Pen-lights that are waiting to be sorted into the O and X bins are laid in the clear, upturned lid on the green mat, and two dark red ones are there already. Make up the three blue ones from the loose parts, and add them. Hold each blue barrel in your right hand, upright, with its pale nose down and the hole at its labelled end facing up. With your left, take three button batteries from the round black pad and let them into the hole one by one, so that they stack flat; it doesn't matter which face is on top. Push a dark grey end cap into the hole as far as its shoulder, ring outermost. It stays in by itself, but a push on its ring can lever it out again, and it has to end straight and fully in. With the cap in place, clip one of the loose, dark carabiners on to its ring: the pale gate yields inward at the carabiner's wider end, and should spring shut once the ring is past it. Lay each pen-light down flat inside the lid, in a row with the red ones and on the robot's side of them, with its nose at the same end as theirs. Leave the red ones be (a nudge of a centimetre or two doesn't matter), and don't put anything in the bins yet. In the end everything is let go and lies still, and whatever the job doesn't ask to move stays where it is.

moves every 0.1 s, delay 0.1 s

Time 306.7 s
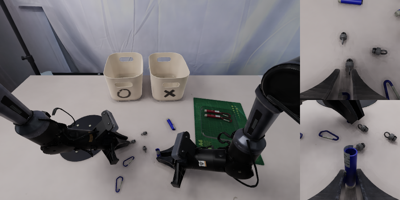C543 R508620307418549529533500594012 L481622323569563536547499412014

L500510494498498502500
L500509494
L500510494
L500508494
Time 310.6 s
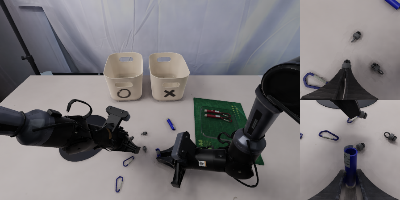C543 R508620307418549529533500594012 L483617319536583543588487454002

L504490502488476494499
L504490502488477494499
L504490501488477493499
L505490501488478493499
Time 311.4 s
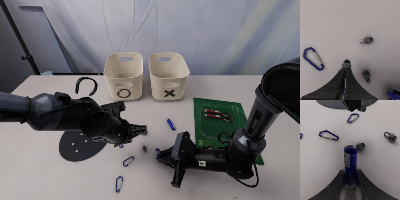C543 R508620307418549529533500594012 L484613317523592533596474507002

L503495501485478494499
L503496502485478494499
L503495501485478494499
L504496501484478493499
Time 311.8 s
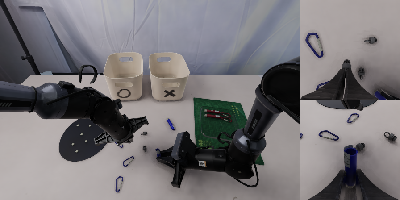C543 R508620307418549529533500594012 L486612315520595522590473533002

L504496501484479493499
L504496501484479493499
L504496501484480493499
L504496501483480493499
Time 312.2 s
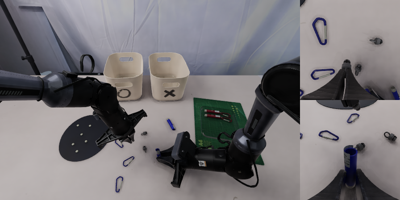C543 R508620307418549529533500594012 L487610314522597509579477557002

L504496501483480494499
L505495501482480494499
L505495501482481494499
L505495501481481493499
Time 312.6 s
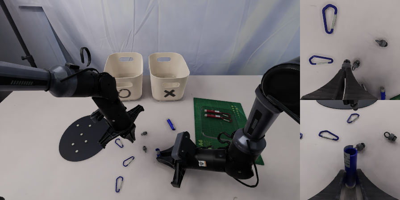C543 R508620307418549529533500594012 L488609314526596496564486576002

L505496501481482493499
L505496501481482493499
L505496501481483493499
L508493500482484494499
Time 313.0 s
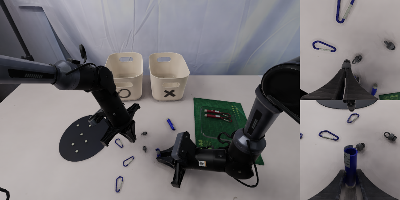C543 R508620307418549529533500594012 L489608313533592481547501588002

L511491499483486494499
L523490494489490495499
L532490491495494497499
L529492493498497498499
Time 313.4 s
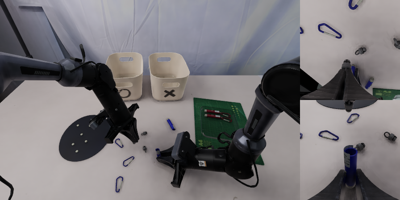C543 R508620307418549529533500594012 L493605311540587471536514592002

L528493494500498498499
L526495496500497498499
L525496497500497498499
L523496499501497498499
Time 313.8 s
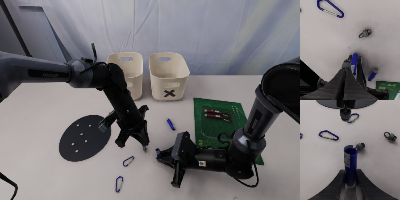C543 R508620307418549529534500594012 L501604307540587470536515592002

L518497502501497498499
L515499503501497498499
L514500503501497498499
L514501503501497498499
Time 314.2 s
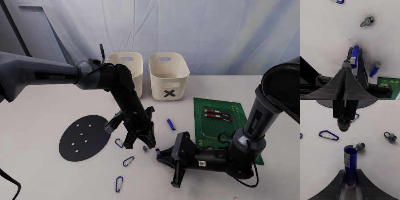C543 R508620307418549529534500594012 L506603306539587470536516592002

L514501503501497497499
L514501504501497497499
L513501504502497497499
L511500505502497498499
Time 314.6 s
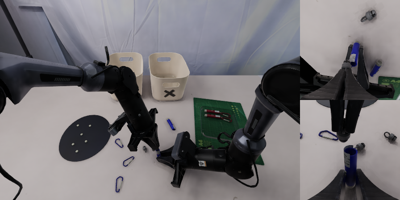C543 R508620307418549529534500594012 L508604305540587470536516592002

L508500505501497498499
L506499506501497498499
L505499506501498498499
L505499506501498498499
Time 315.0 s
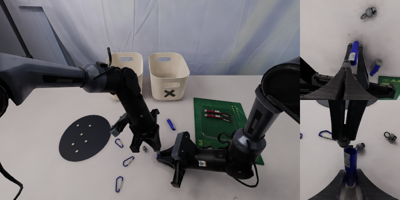C543 R508620307418549529534500594012 L509605304540587470536516592002

L505499506501498498499
L504499505501498498499
L503499504
L502499502
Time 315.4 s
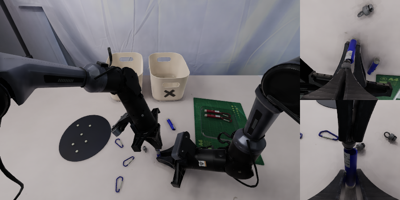C543 R508620307418549529534500594012 L511604305541586471535515593002

hold
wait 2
L498499500498500501499
L497499499497499501499
L497501498497499501499
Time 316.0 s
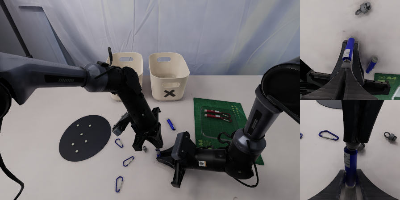C543 R508620307418549529534500594012 L511604306542586472534514593002

L497504497497500501499
L497506496497500501499
L497507495
L498506495
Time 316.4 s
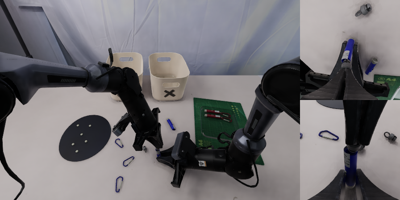C543 R508620307418549529534500594012 L511605306542586471533516593002

L499506495
L500505495
L500505496
L499505496
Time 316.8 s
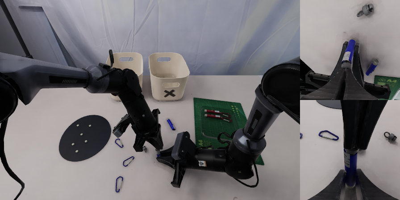C543 R508620307418549529534500594012 L511606306542586470532517593002

L499505497
L498505497500501494499
L497505497499500487499
L496505497499500482499
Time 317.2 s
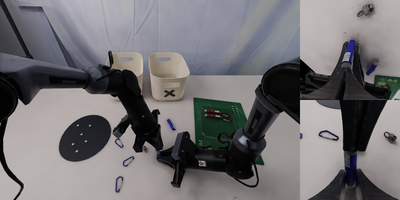C543 R508620307418549529534500594012 L511606306545584470533516593002

L496506496499500480499
L496506497500500480499
L496507497501500480499
L497509498501500487499
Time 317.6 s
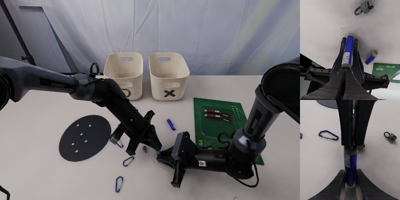C543 R508620307418549529534500594012 L510606306564571470534509594002

L498512497500501494499
L498513498
L498516498
L498519497
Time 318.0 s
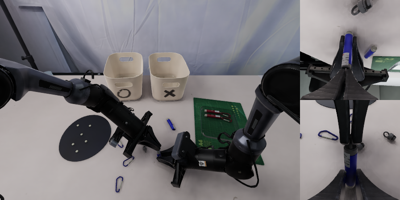C543 R509620308418549530534500594012 L510606306571564470535505594002

L498521497
L498520496
L498520496500500503499
L498520496500500504499
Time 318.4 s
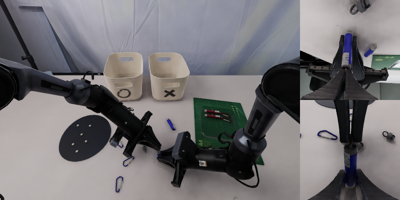C543 R509620308418549530535500594012 L510606306572562470535505593002

R499500499 L497520495500500504499
R498500498 L497520495500500504499
R498500499 L497520495500500504499
R498500499 L497520495500500505499
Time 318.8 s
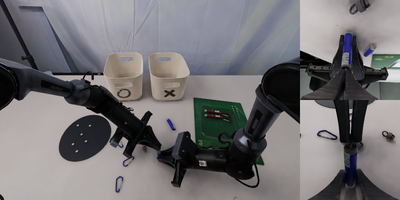C543 R509620308418549530535500594012 L510606306573562470535504594002

R498501498 L497520495500500505499
R498500498 L498515496500500505499
R498500498 L499511498500500505499
R498500498 L499507499500500505499
R498500499 L500503499500501505499
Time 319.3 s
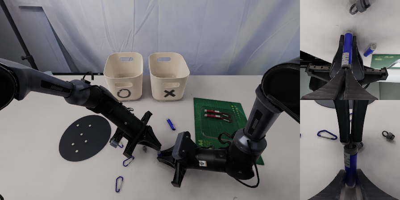C543 R509620308418549530535500594012 L510606306572562470535505594002

R498500498 L499504499500501504514
R498501498 L499504499500501503508
R498501498 L499504500
R498500498 L499502497
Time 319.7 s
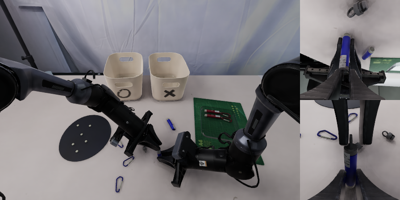C543 R509620308418549530535500594012 L511607307570565471534505594010

R498501498 L499502497
R498501498 L499502497
R498500498 L499502497
R498500498 L495496499500501501500
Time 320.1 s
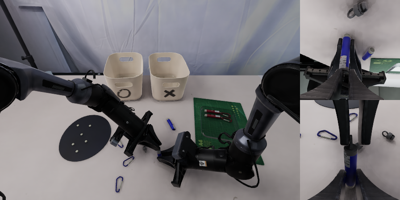C543 R509620308418549530535500594012 L510607307570565471534505594009

R498501498 L490490501501501502500
R498501498 L484489505506503507500
R498501498 L479487507511505511500
R498500498 L476491508514506514500
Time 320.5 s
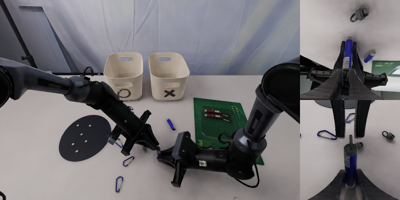C543 R509620308418549530535500594012 L507606307565570471537505593009

R498501498 L475495508515506516500
R498501499 L477501505514507518520
R498500498 L480505502513508519520
R498501498 L482509498513509519530
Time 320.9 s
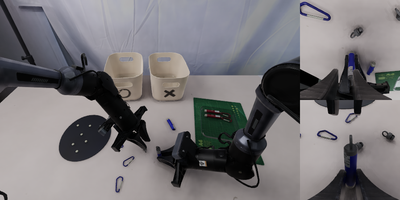C543 R509620308418549530535500594012 L499606308548584477545499589023

R498501498 L482511496512509518521
R498500498 L483512495512510517519
R498500498 L482513494512510517511
R498501498 L487509495508507512506
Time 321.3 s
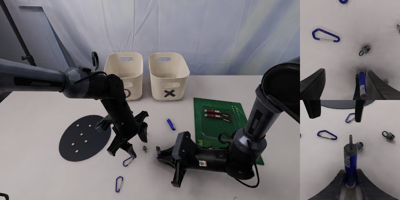C543 R509620308418549530535500594012 L494611306527595483556499583055

R498501498 L488508496508506511500
R498500498 L489507497508507510500
R498500498 L489507496508507510500
R498501498 L491504498506505506500
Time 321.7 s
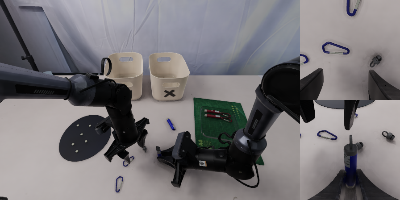C543 R509620308418549530535500594012 L490615304512599489563501578059

R498501498 L492503498505504505500
R498501498 L492503498505504505500
R498501498 L492504497505505506500
R498501498 L492504497505505506500
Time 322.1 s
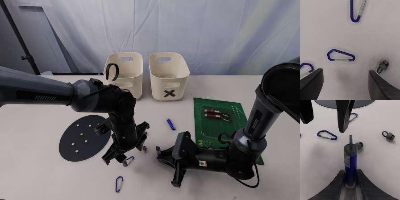C543 R509620308418549530535500594012 L488617303505600493567502574059

R498501498 L492504498505505506500
R498501498 L494503499504504504500
R498501499 L496501500503502502500
R498501498 L497500500
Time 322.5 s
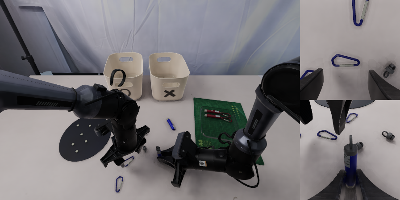C543 R509620308418549530535500594012 L486618303499600498571503571059

R498501498 L498500500
R498500498 L498500499
R498501498 L498499499
R498501498
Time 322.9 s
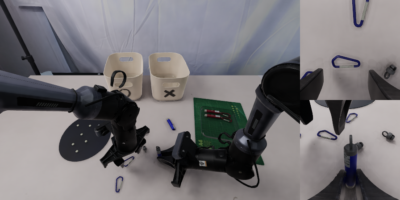C543 R509620308418549530535500594012 L485618302498600498571503570059

R498501498
R498500498
R498500498
R498501498
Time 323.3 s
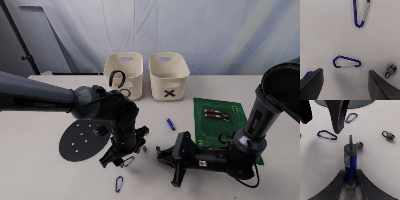C543 R509620308418549530535500594012 L485618302498600499571502570059

R498501498 L499509498
R498501498 L499518497500501500500
R498501498 L499522497
R498501498 L499523497499502500500
R498501498 L499520498
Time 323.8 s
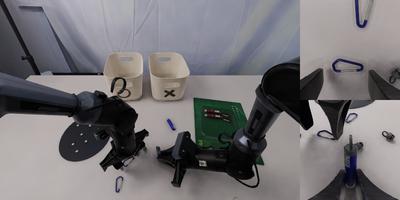C543 R509620308418549530535500594012 L485622302499600500571501570059

R498500498 L500518498
R498500498 L500512499
R498501498 L500507499
R498501498 L500508498
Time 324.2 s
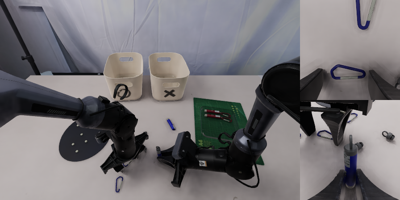C543 R509620308418549530535500594012 L484626302499600500572501570059

R498501498 L500508498
R498501498 L500508499
R498501498 L500508499
R498501498 L500508499499501500489
R498501498 L500508499499501500489
R498500498 L501508499499500500460
R498500498 L501508499499500500460
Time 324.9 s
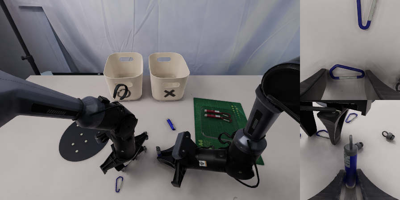C543 R509620308418549530535500594012 L484626301499600500572501569047

R498501498 L502495501499500500460
R498501498 L504481503499500500460
R498501498 L508474507498495498460
R498501498 L511468510497489496490
